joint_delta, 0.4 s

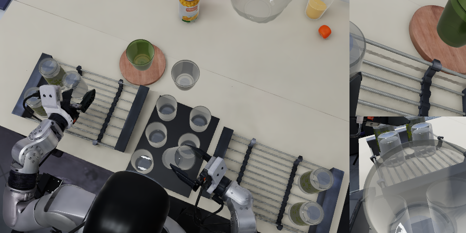R joints 0 -36 5 -37 43 25 48, 198 -21 153, 23 97 0, 95 -23 -19, 59. L joints 19 42 42 -32 -91 46 18, 266 296 129, 92 -1 -38, 16 -90 41, 72. Camera 41 -69 1020, 27 11 -95, 38 -93 0

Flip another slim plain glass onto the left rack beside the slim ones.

R446580490589567467519460 L416494416560552486308501
